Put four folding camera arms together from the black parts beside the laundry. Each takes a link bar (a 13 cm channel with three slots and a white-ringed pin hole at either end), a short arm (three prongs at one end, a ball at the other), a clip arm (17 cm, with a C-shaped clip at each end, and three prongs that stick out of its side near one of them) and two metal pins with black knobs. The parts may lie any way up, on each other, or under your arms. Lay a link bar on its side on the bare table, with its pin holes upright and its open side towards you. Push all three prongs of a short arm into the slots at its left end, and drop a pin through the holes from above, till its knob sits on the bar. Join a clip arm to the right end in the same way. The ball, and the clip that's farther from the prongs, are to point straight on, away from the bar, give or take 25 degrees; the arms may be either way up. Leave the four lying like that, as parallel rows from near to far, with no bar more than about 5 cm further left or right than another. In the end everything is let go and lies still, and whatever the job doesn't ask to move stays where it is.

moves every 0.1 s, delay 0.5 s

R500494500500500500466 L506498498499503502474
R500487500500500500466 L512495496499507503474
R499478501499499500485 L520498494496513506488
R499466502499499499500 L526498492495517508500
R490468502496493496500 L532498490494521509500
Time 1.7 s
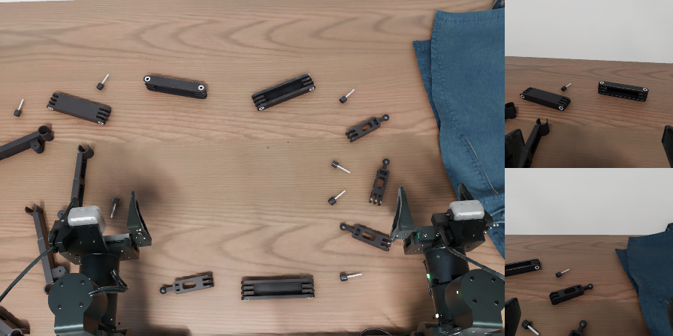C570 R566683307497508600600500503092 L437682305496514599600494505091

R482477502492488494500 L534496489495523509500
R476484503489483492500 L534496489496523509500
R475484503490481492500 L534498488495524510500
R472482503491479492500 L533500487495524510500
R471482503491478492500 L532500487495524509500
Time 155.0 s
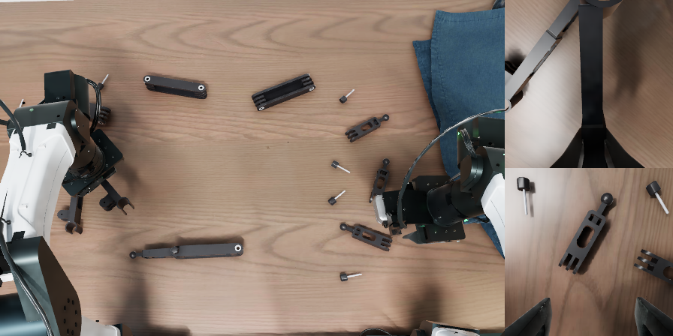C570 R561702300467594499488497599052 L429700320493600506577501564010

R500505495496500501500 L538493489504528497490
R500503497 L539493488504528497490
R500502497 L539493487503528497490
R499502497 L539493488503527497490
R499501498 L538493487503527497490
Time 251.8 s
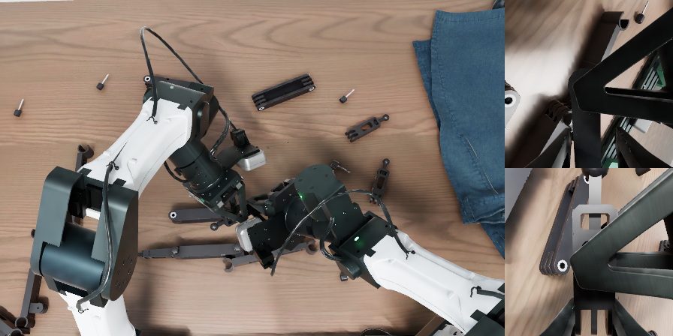C570 R495702309428560535476432569021 L488699302548573452554432450026

L502499499499500498495
L502499499499500499495
L502499499
hold
R500500500500500500520
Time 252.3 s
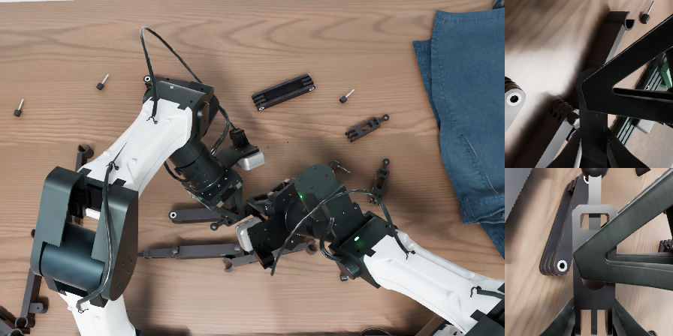C570 R495702309428560535476432569021 L488700302547575452555433450013

R500500500500500500520
R500500500500500500513
L497503501
L495504502501501502490
L495504502501501502490
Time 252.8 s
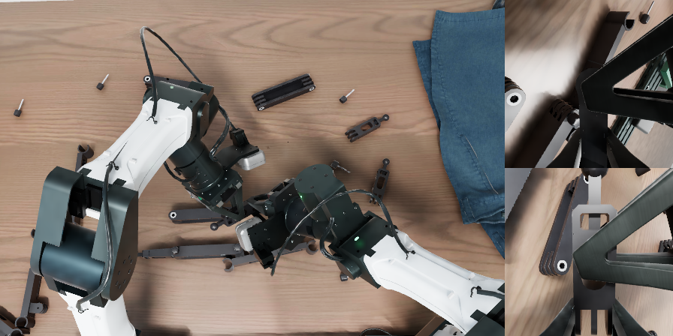C570 R495702309428560535476432569024 L488700302547574452555433450013

L496504501501501503490
L496504501
R504493500502500501500 L496503501
R508487501503501502500 L497502501
R510482499503501502500 L499495503501500500490
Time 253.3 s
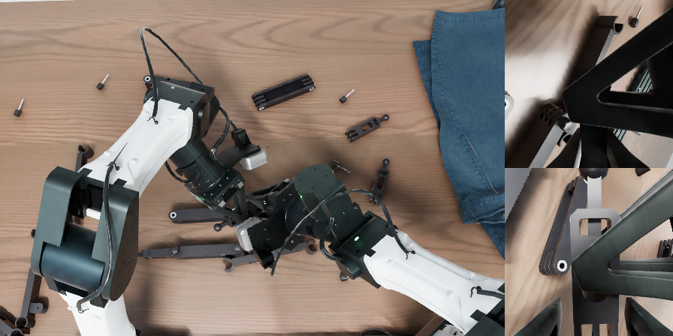C570 R495702309428560535476432569039 L490699301550572451553430451013

R512479497504501503500 L500489504502499499490
R514476495505500503500 L501480506504499498490
R516474494505500503500 L502474507505500498490
R512492490498498501500 L492470501505498498490
R507511488489497499500 L482468496506497498490
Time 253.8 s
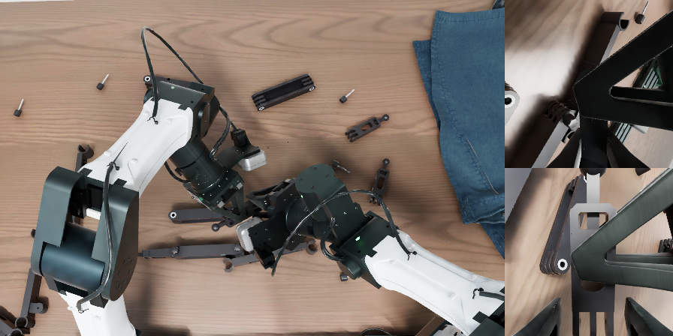C570 R496701309429560535477432569039 L489699301547573451554432450013

R496522489483497500500 L471480498512500495490
R486519495482498504500 L466495501518504494490
R481511499482500507500 L463508501520509494490
R479506500482501508500 L463512502521511495490
R479504500482502509520 L462512502522513496490
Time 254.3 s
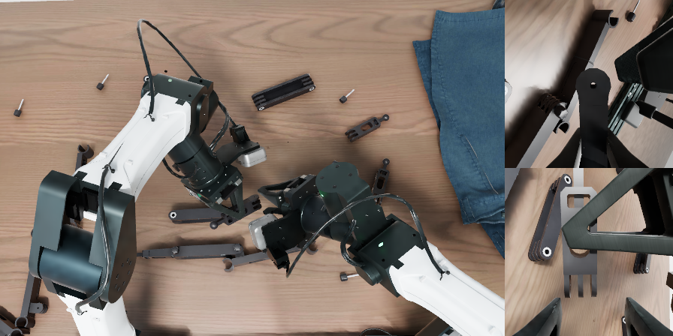C570 R501694308428559538480430569040 L488694301547573451554432451013

R479504500482503509520 L461511501523514496490
R479506498481502508509 L461511501523515498490
R479506498481502507500 L461512501523516499490
R478505497481502507500 L461513501522516500490
R478505497481502507500 L460513500522517501490
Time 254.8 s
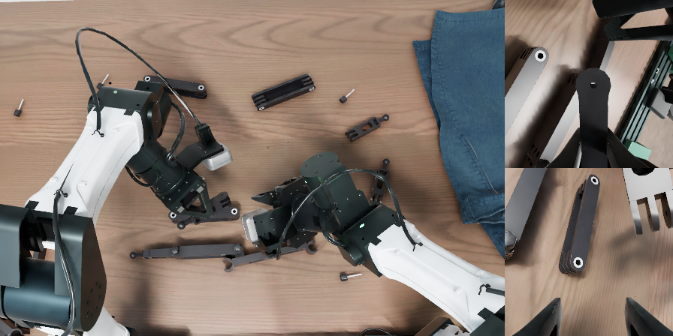C570 R497703308428565524481448583045 L474694302551578464548440437013

R478506496480502506500 L459513500522517503490
R479507495479502506500 L459512500522518504490
R478506494477502506500 L459512500521519505490
R478506492474503506500 L459512499519519506490
R484503490480501505500 L472507498514515505490
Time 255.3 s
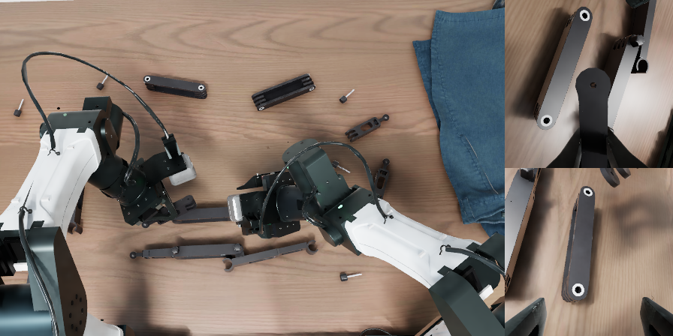C570 R491707310425565514489467594059 L458701304548585479536458417013

R491500489487500504500 L483512495512518505490
R495498490493499503500 L490517495512520505490
R496499492495498502500 L493513493508516504490
R496499492497498501500 L499511497506510503490
R496499493497498501500 L503511502506506502490
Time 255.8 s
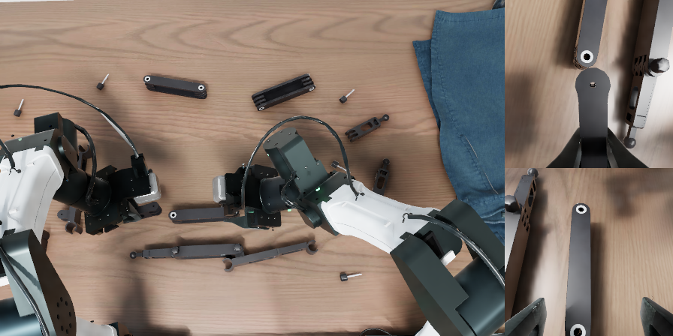C570 R483711311422563503497491600059 L441707305541591492521482404013

R498500494498498501500 L505509501504503501490
R499500496 L508508497
R500501498 L508508497
L508509497
L508509498
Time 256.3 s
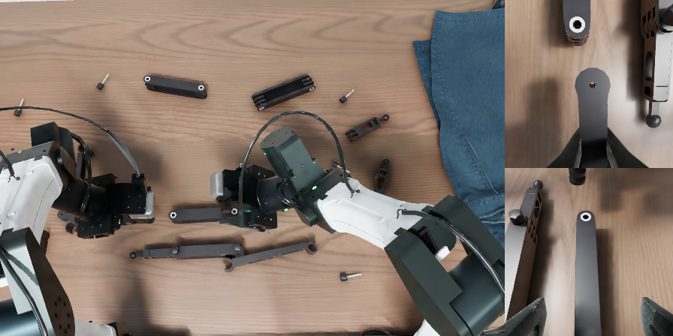C570 R482711310421561499498499600059 L438712305535593496504494400013

L508509498499498500490
L508510499499497499490
L507509499499497499490
L505507497499497499490
L505505496499497499490
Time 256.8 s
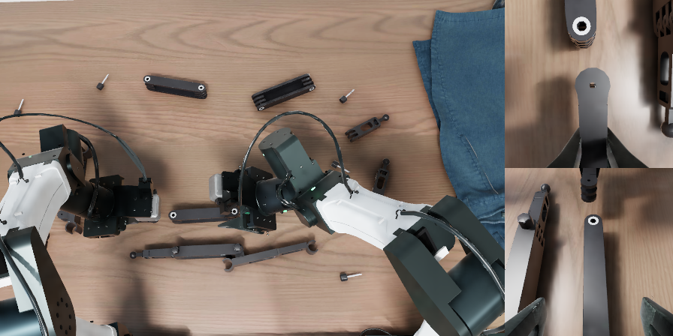C570 R481711309420560497496500600059 L440715306534594498500498400013

L504504496
L504502496
L504502496
L504502496
L503501498
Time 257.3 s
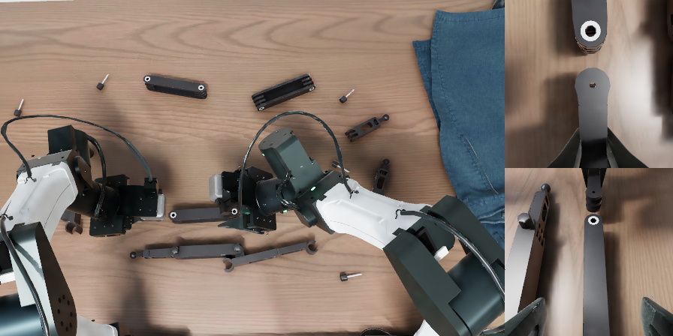C570 R481711309420560497496500600059 L441718307533594500501500400013

L502499500
L502499501
L502498501
L501498500
hold
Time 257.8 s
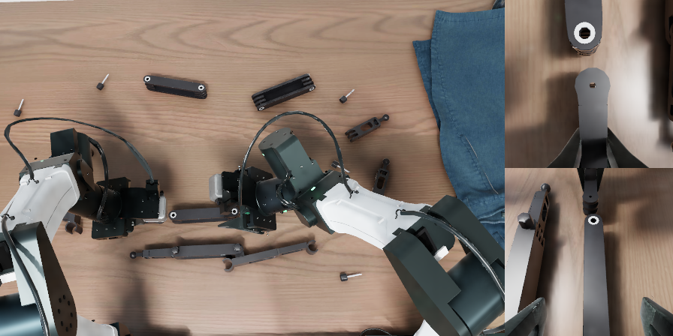C570 R481711309420560497496500600059 L441719306534594499502498400013

hold
L500498501
hold
hold
hold
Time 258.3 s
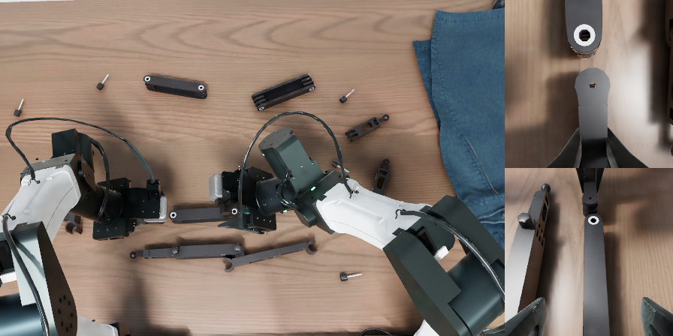C570 R481711309420560497496500600059 L442719306534594499503498400013

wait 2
R497508499499500499500
R494515499
R494513499
R494510500
R493508503
R493511503
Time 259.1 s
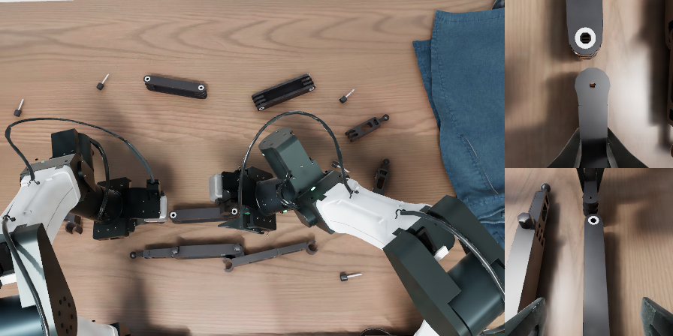C570 R481711309420560497496500600059 L442719306534594500503499400013

R494510503
R494507503
R493504505
R493504506500503501500
R492504507501503501500
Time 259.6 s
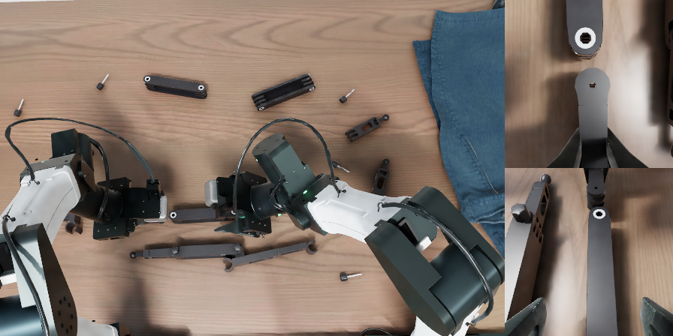C570 R479717308421561495494501600059 L442719306534594500503499400013

R493502507501503501500
R495500505
R496498505
R497497505
R497497505
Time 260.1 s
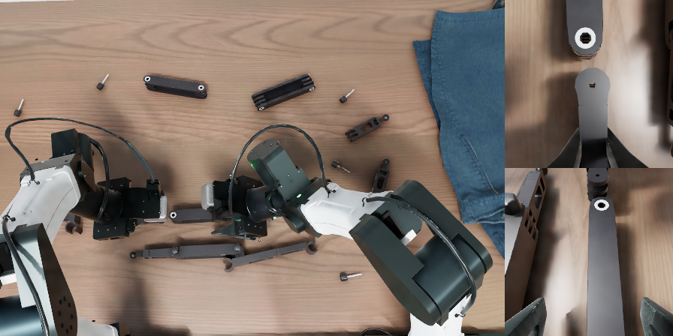C570 R477720308420560495495501600059 L442719306534594500503499400013

R497497505500502500493
R497497505500502500493
R497497504501501501486
R498497503501501501486
R498498502500500500486
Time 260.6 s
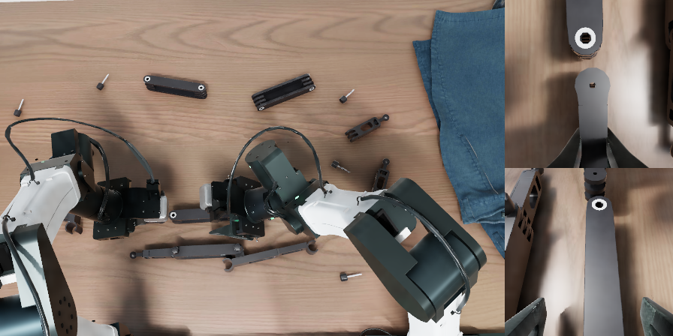C570 R476721308420560496495501600059 L442719306534594500503499400013

R499499501500500500486
R499500501500500500486
R501502499500500500486
R501502499500500500486
R501501499500500500488
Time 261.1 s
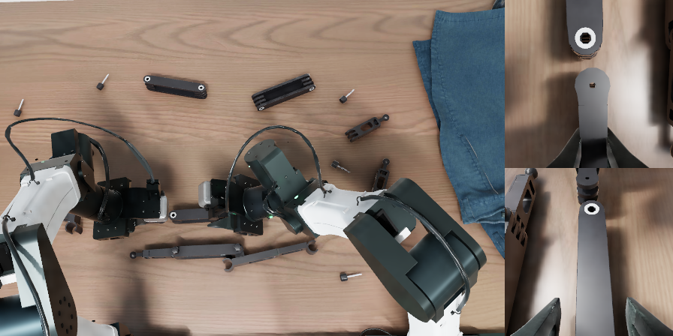C570 R476721309420560497497500600038 L442719306534594500503499400013

R501501499500500500493
R501501499500500500493
R501501499500500500493
R501501499
R501501498
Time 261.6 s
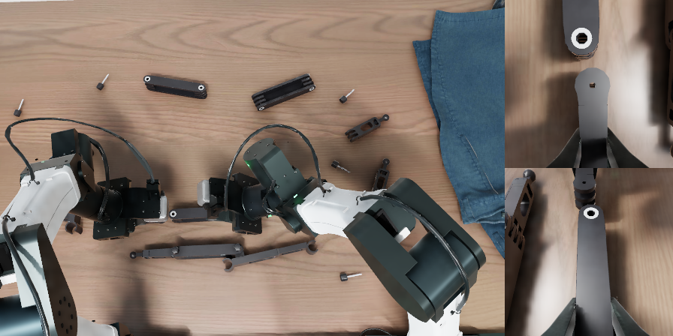C570 R475720309420560498497500600019 L442719306534594500503499400013

R501501498
R501501498 L501502502499500501490
R502502498 L502504504
R501502498 L503506505499500502490
R501501498 L502506505
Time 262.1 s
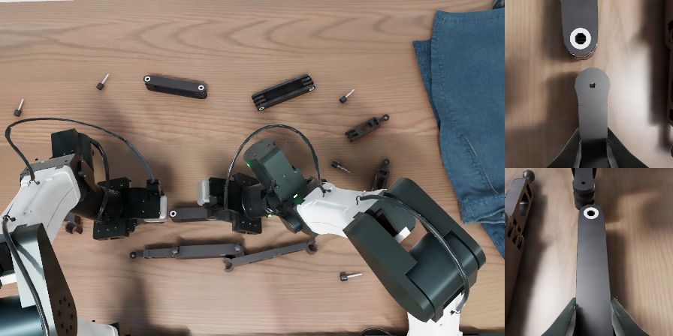C570 R475720310420560498497500600019 L442719306534594500503499400013

R501501498 L501506503498499502490
R501501498 L499506502497498502490
R501501498 L499506502497498501490
R501501499 L498506501497498501490
R501501499 L499506501497499501490
R501501499 L499504501
R501501499 L499502501
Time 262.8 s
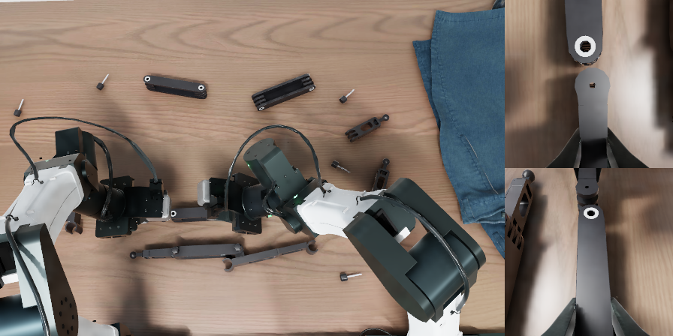C570 R475720310420559498497499600019 L443719307534594501502500400013

hold
hold
hold
hold
hold
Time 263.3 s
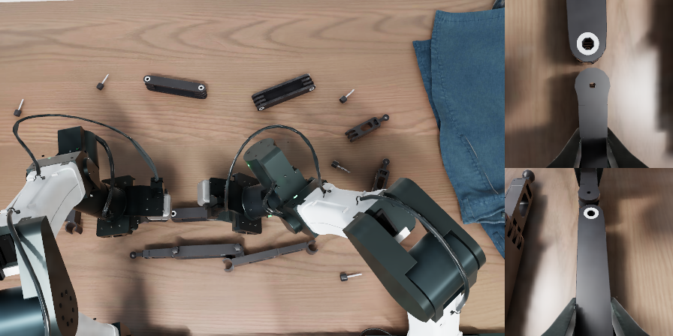C570 R475720310420559498497499600019 L443720308533594499503498400013

hold
L502500500
L503500500
L504500500
L505499500
L504500500
L503500500
L504500500
L504501499
L504502499
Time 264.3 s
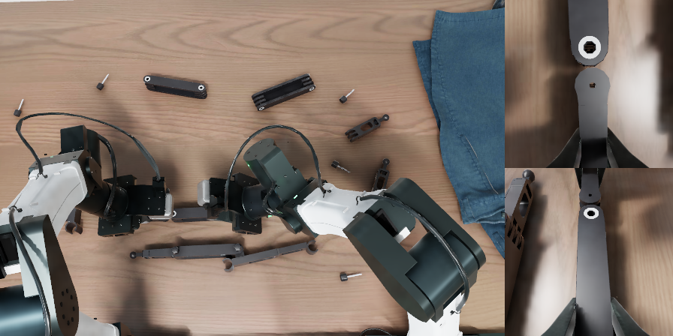C570 R475720310420559498497499600019 L444720308533595498502497400013

L505503498
L505503497
L505504495
L505505495
L505505494
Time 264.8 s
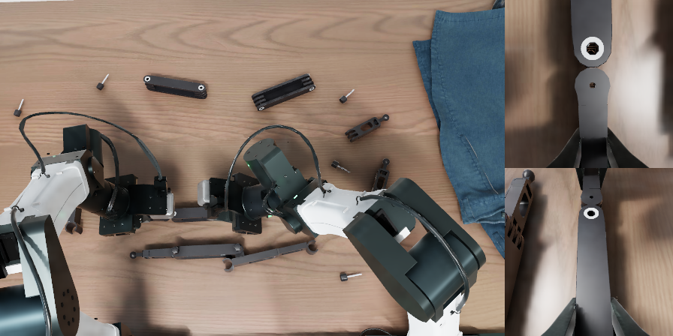C570 R475720310420559498497499600019 L444720308531595498503497400013

L506506493498499498490
L506506493498500498490
L506503493499500498490
L506501492500501498490
L509501493500502498490
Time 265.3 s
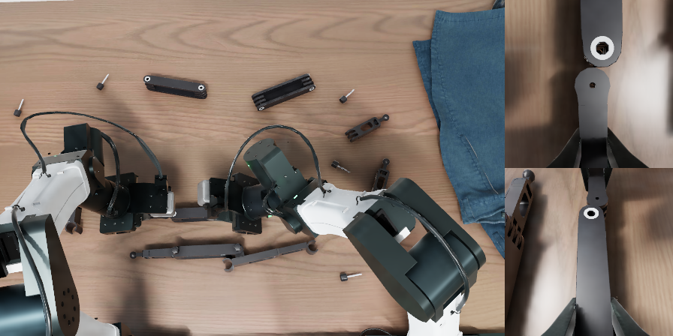C570 R475720310420559498497499600019 L444721309531595500503499400013

L512501493499503498490
L513500493499504498490
L511500493499502497490
L507500494499501497490
L505500494499500497490
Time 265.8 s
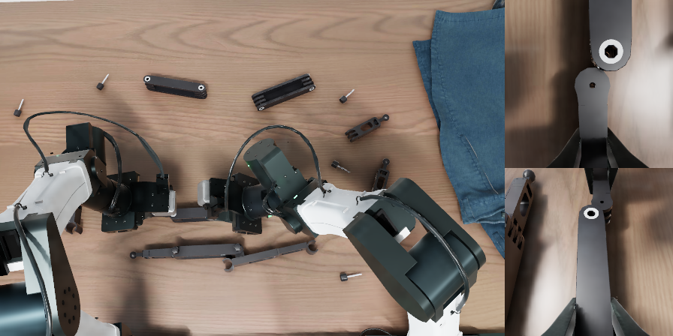C570 R475720309420559498497499600019 L444721310531595501503500400013

L505500494
L505500494
L505500494
L505500494
L504500495
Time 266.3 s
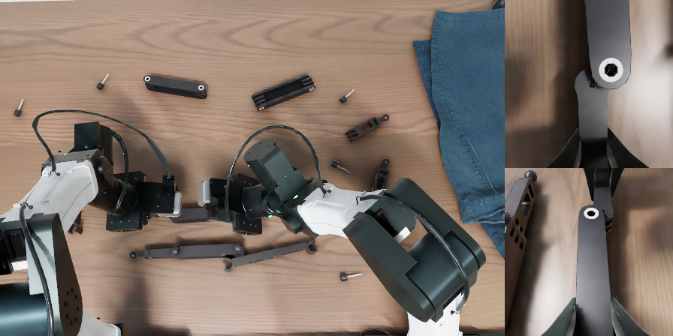C570 R475720309419559498497500600019 L446721310530595500499500400013

L502499497
L501499498
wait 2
L499499501
L499499501
L499499501
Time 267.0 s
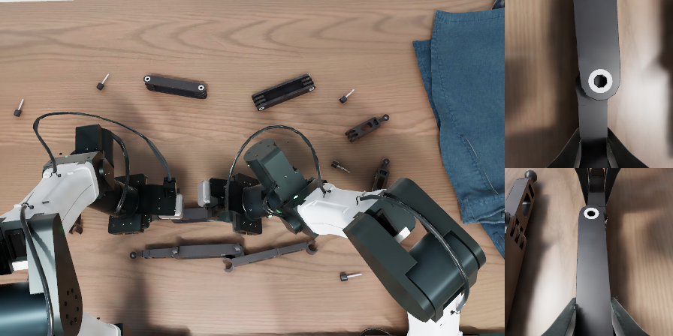C570 R475720309419559498497500600019 L448721309533594499499499400013

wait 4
L500499500
L502499499500501501490
L502499499
hold
L502500500
L502500500
L502500500
hold
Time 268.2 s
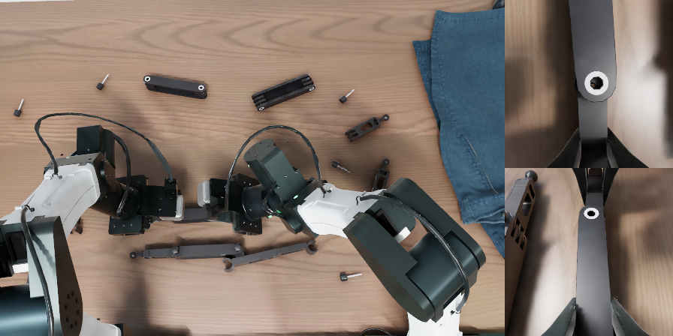C570 R475720309419559497497500600019 L448721308532595499499499400013

hold
hold
L502499499
L502498498501501499490
L502498499
L502499499
L502499500
L502499500
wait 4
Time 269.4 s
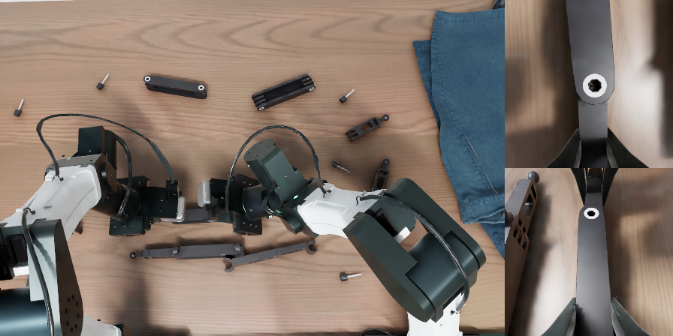C570 R475720309419559497496500600019 L448721308531595499498500400013

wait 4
L501499500500500499534
L501499500500500499534
L499500500500500500521
L495504499498500503500
L494505498498500504500
L494505499498500504500
L493499502500499504500
L494493504501499503500
L495485506
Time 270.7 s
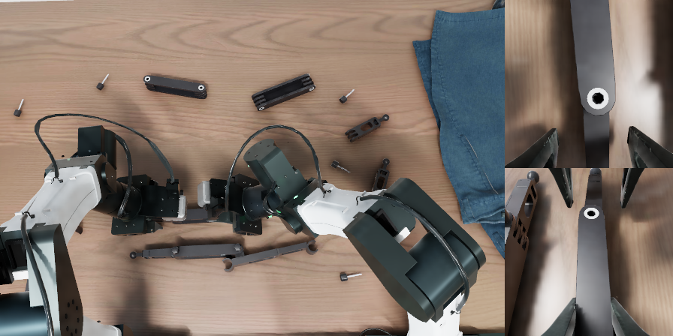C570 R475720309419559497496500600019 L450720308535594501498502400046

L495478509503499502500
L491468515506497502500
L487464517507495502500
L478472515504490500500
L469482512501484498500
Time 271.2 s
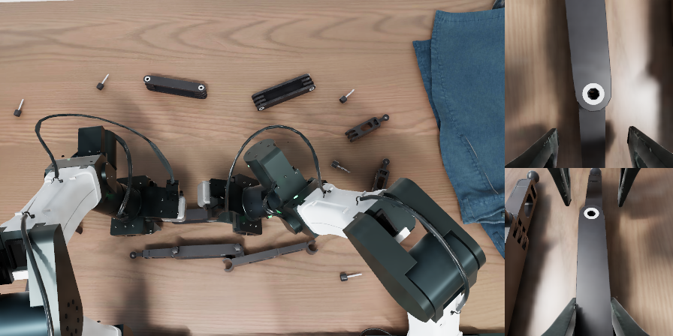C570 R475720309419559497496500600019 L449720307533594499498500400046

L465490516502481496493
L466492523504480495493
L468494526505479494495
L468496526505479493500
L468498526504478492500
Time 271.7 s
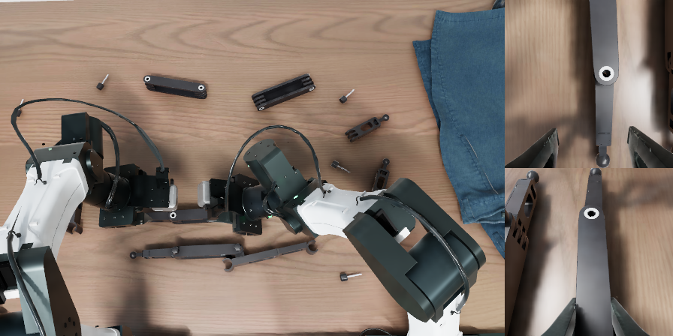C570 R475720309419559497496500600019 L445710310533594503503502400046

L467499527505478492500
L467500528505477491500
L466500528505477491500
L465501529506477490500
L465501529506477490500
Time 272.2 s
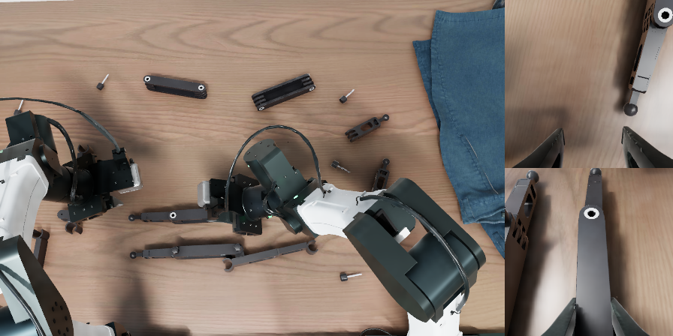C570 R475720309419559497496500600019 L431708317534592516527506404038

L464501528506478489500
L464500528506478488500
L463501529506478488500
L463501529506478488500
L474500520504484490500
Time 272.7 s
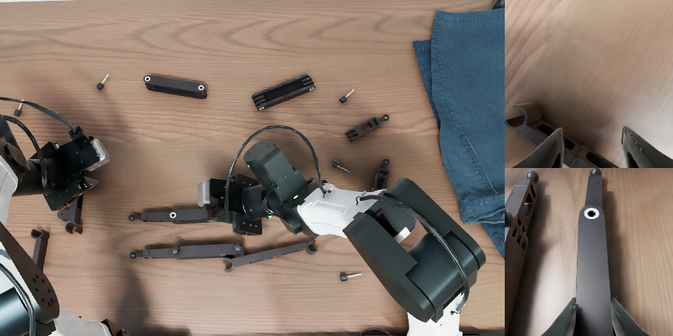C570 R475720309419559497497500600019 L417709326534588533553511416038

L474500519504484489500
L469500523506483489500
L472500520505485491500
L471503518504484489500
L468504522505483488500
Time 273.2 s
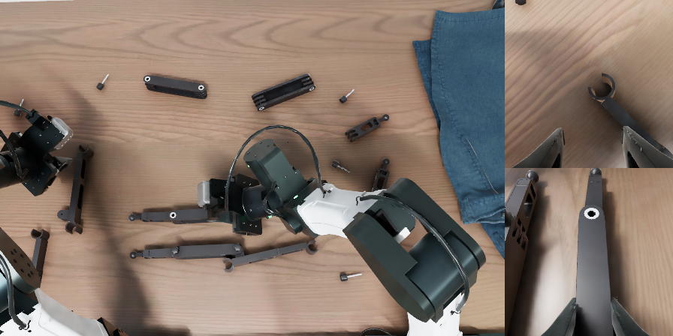C570 R475720309419559497497500600019 L403711337532581549573512433038

L472504518504486490500
L472507517504485489500
L470507520506485489500
L470507519505486490500
L473506515504487489500
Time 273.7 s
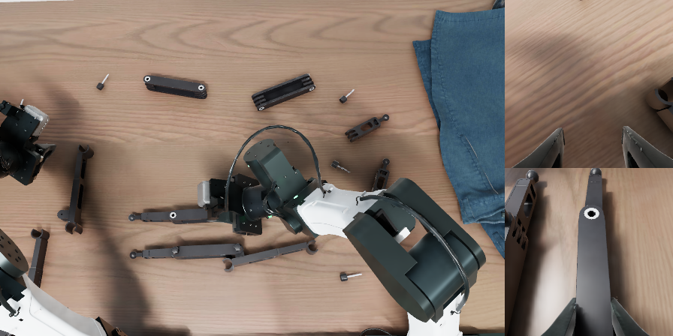C570 R475720309419559497497500600019 L393712344529575560584510447038

L476502515505488490500
L477500515505489491500
L484501509503492492500
L485501507503493493500
L485501507503494494500
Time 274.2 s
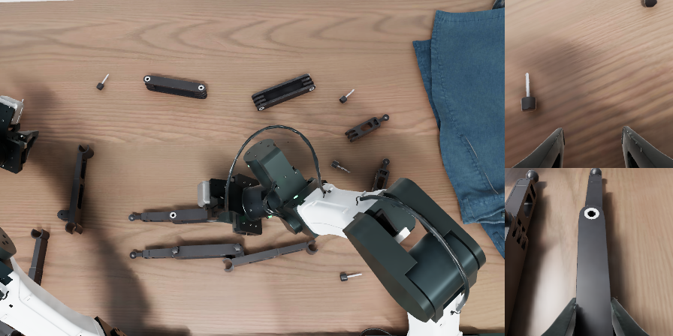C570 R475720309419559497497500600019 L383715351524568569592506462038

L484501508503494495500
L485502507503494495500
L485502506503494495500
L485502506503494495500
L485502505502494495500
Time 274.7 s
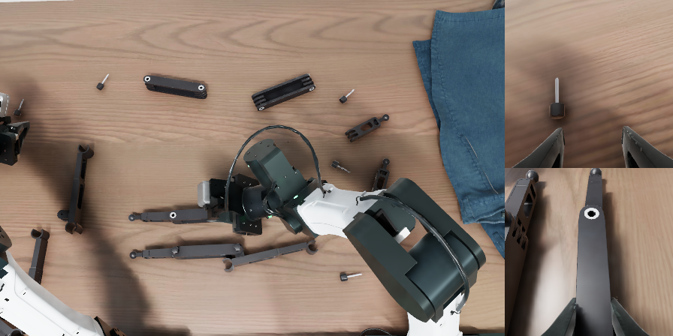C570 R475720309419559497497500600019 L378716356521563575596502471038

L488502504501495495500
L490501502501496496500
L491501501501497497500
L491502501501498498500
L491502501501498498500
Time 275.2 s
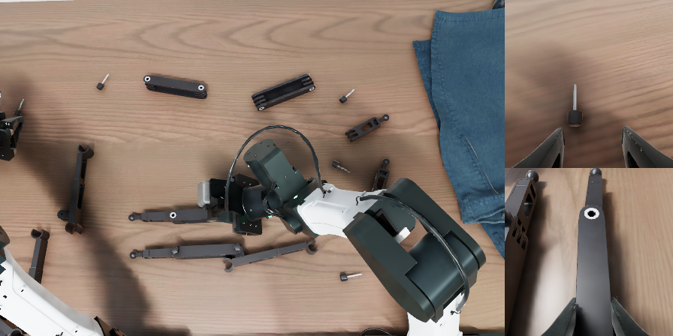C570 R475720309419559497497500600019 L375716358519560577597501475038

L491501501501498498500
L493501500
L496500501
hold
hold
